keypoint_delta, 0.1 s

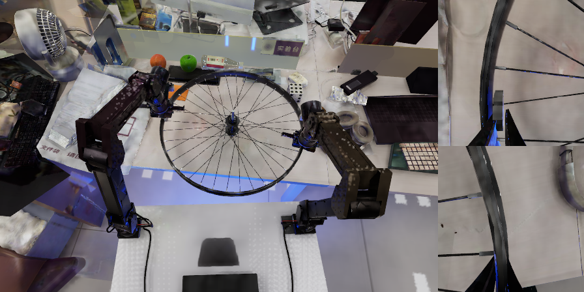R 298 812 434, 8 97 21, 95 -1 -31, 10. L -215 783 555, 1 98 22, 100 1 -9, 8. Camera 896, -1 88 47, 100 1 0

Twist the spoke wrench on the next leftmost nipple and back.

R500501499511500494492500500 L500497519491505465507505463
